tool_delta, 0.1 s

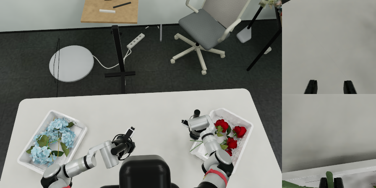R 375 1331 388, 16 99 2, 60 -11 79, 5. L -70 1188 298, 36 82 44, 82 -5 -58, 35. Camera 1417, 0 89 46, 100 0 0

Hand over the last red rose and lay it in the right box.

R503498511500500500495 L500500500500500500501
